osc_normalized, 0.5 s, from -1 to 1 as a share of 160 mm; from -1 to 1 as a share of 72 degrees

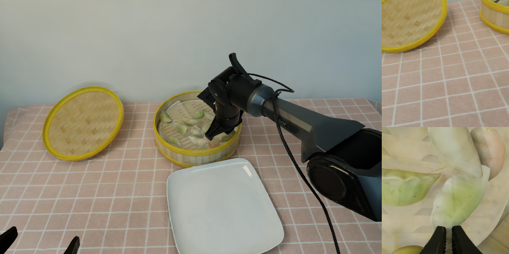R 498 -60 55, 33 -11 -94, 60 -74 30, 5. L 172 284 147, 93 -5 -36, -10 -99 -13, 99. Camera 39 31 547, 69 2 -72, -1 -100 -3

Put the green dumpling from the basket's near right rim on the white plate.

[-0.010, -0.018, 0.022, -0.001, 0.002, 0.000, 0.92, 0.000, 0.000, 0.000, 0.000, 0.000, 0.000, -1.00]
